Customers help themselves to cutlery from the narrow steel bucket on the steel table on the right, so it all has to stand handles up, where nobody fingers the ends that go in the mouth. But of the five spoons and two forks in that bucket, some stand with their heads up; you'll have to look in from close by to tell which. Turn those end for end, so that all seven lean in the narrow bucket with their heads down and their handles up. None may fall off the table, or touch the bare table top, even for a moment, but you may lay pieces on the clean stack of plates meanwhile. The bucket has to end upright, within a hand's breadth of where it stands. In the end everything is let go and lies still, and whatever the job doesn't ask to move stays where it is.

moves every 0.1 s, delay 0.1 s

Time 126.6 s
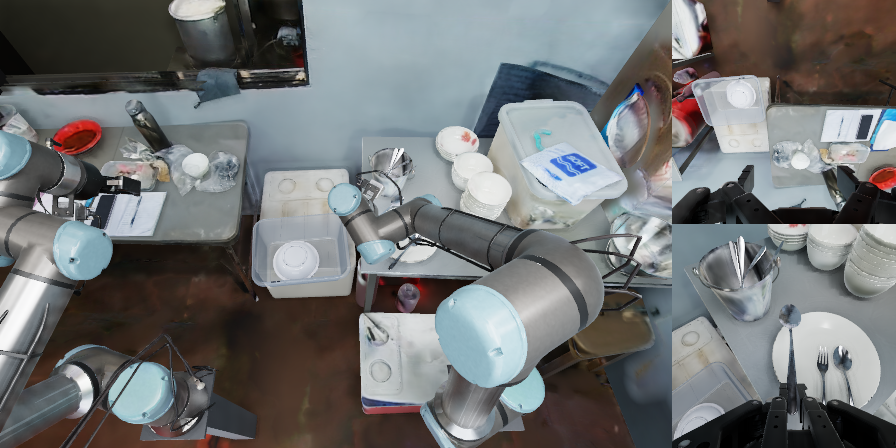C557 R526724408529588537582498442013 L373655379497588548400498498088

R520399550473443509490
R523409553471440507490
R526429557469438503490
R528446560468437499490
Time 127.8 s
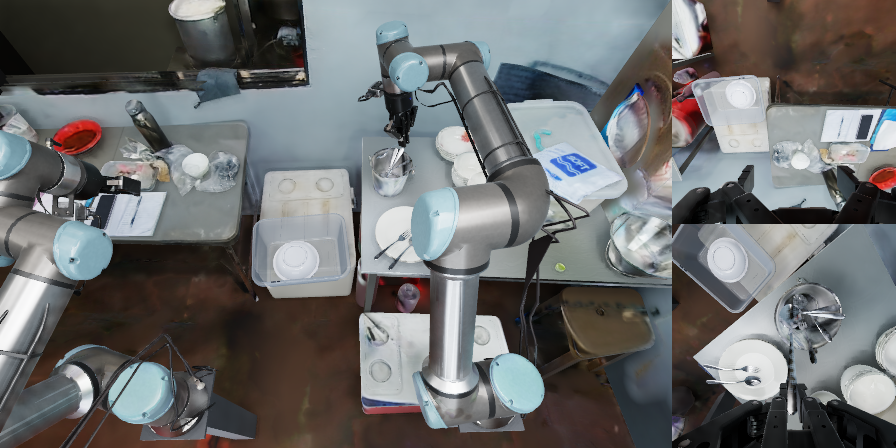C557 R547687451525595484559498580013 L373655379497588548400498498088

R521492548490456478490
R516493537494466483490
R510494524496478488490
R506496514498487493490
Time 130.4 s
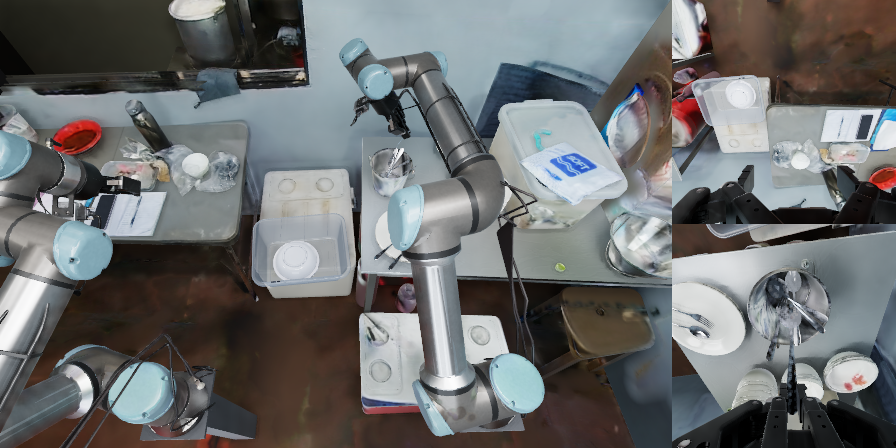C557 R550698466556583492515499599013 L373655379497588548400498498088

R484556502
R485552502
R487544502
R489537501
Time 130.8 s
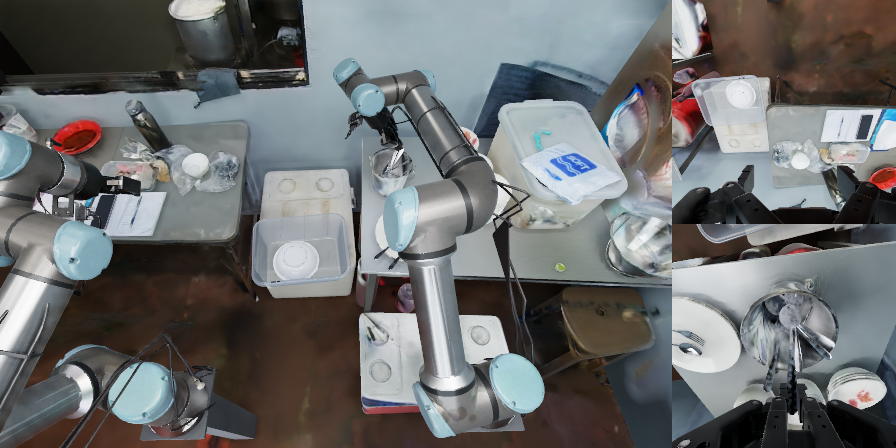C557 R547710467556582492515499599013 L373655379497588548400498498088

R493532501500500502490
R496528500500500503490
R505525500500499509490
R513522499501499514490
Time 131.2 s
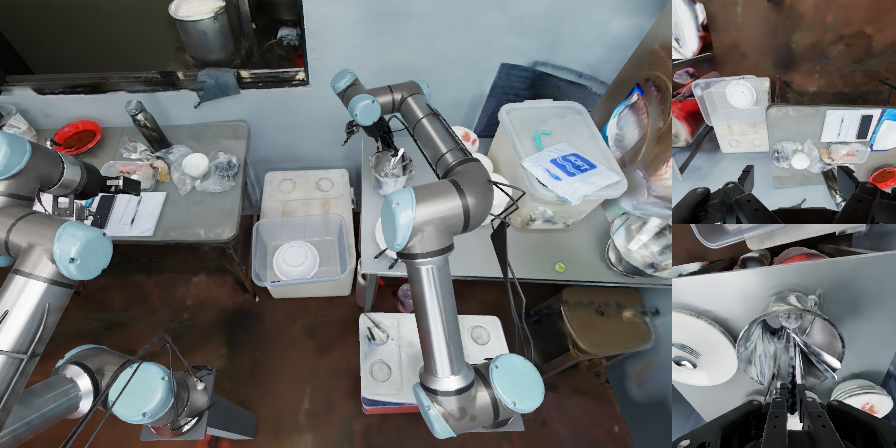C557 R545718467555583492515499599013 L373655379497588548400498498088

R520517499502500518490
R524514498503500521490
R522512498502500519490
R520510498502500517490
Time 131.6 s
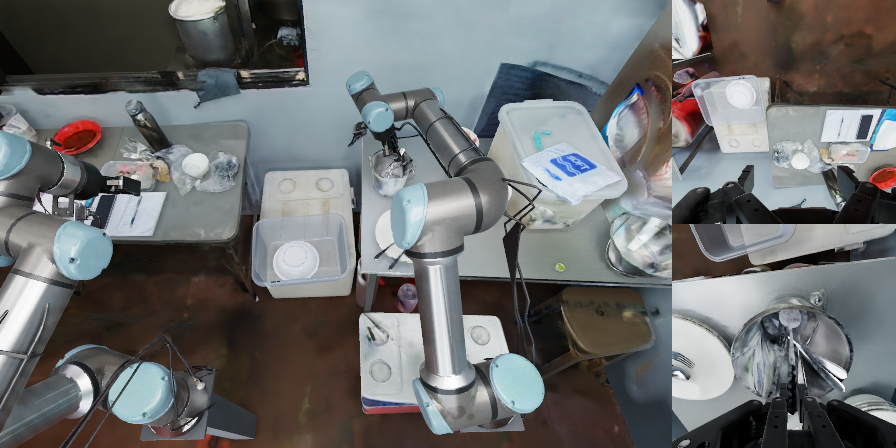C557 R549722466543590494515500599013 L373655379497588548400498498088

R515507499502500512521
R510504500501500508521
R506502500501500504521
R504501500500500502521
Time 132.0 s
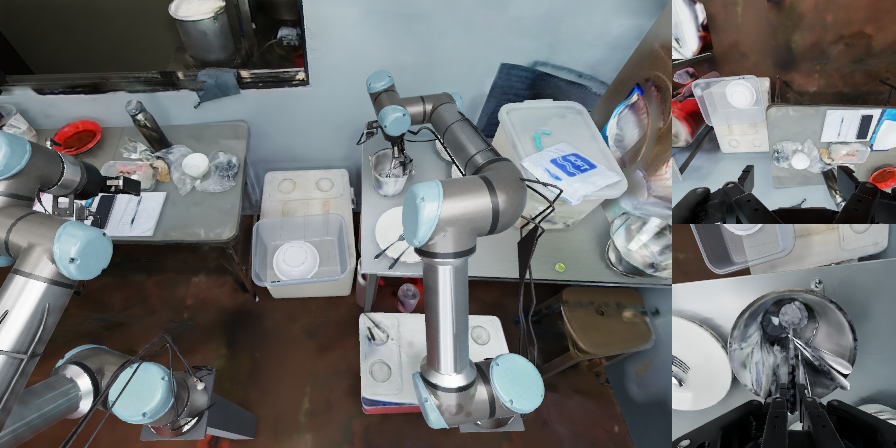C557 R552724466533594495515500599016 L373655379497588548400498498088

R502500500500500501515
hold
hold
hold
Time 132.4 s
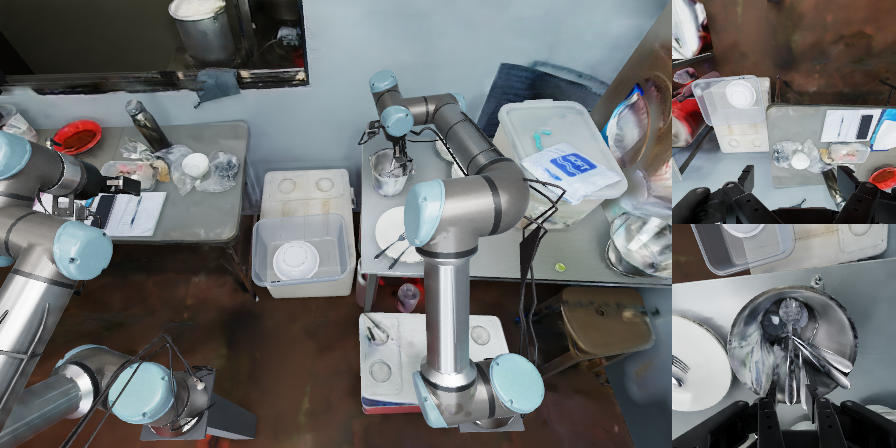C557 R553724465531595495515500599034 L373655379497588548400498498088

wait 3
R499494501
R497487501
R493468499500501501500
R489451497501503501500
R483452476503519508500
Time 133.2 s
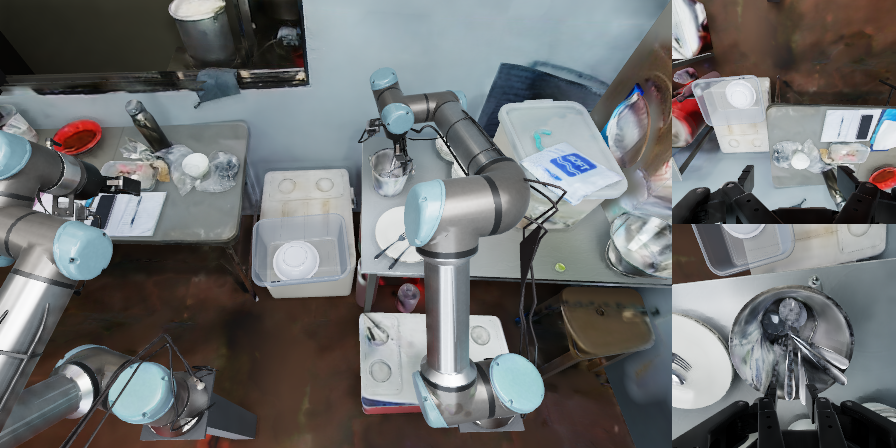C557 R553720466531595495516500599034 L373655379497588548400498498088

R479459456504534514500
R476472437508549520500
R476483425510558523500
R476491419514563524500
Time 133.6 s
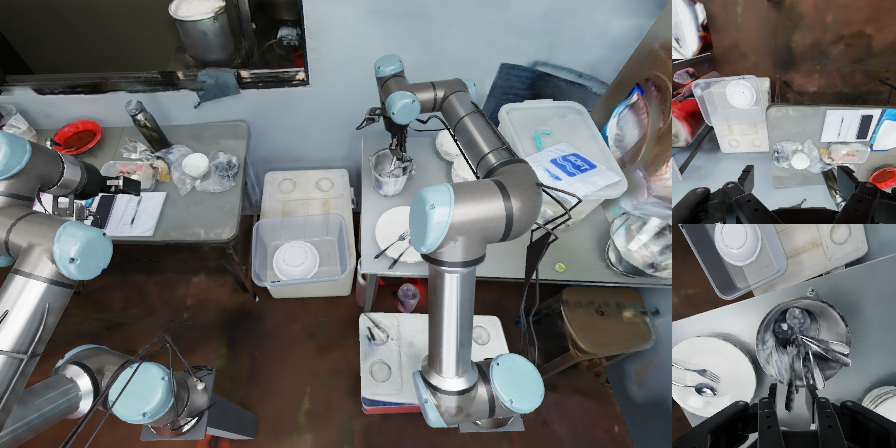C557 R548711457521598493538498593034 L373655379497588548400498498088

R476496417517566523500
R476503416521566520500
R476509416523567518500
R476518415526567514500
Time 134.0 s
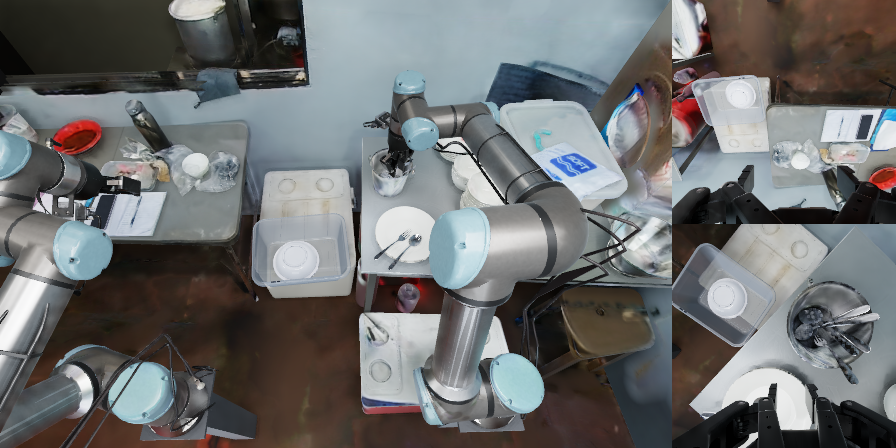C557 R542709438501600503580498559034 L373655379497588548400498498088

R475526415528567511500
R475535414529567507500
R476542414530567503500
R477547414530567499500
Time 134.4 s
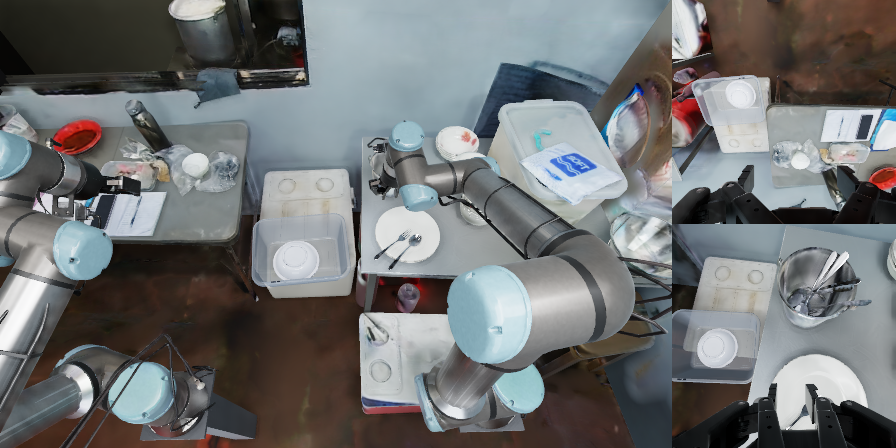C557 R535715419501597525600497507034 L373655379497588548400498498088

R477550414530567495500
R479549418528563492500
R480547422526560489500
R483540435522550489500
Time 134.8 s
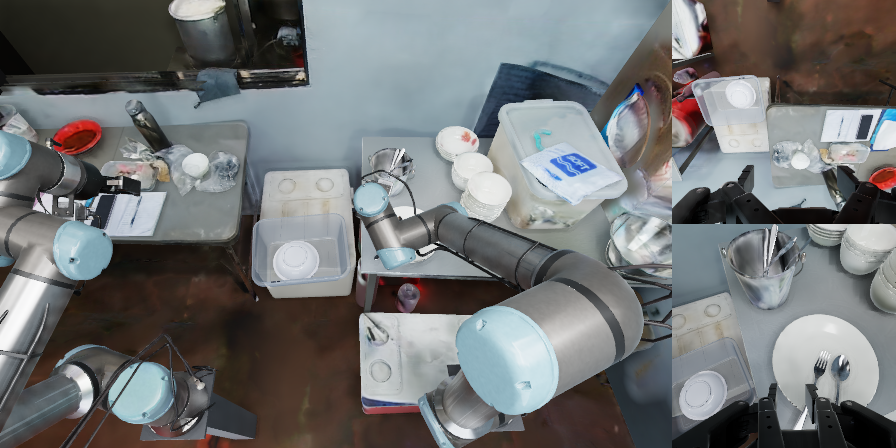C557 R529726401521589539590497457034 L373655379497588548400498498088

R486532446518541490500
R490522462513528492500
R493512478509517495500
R496507489505509497500
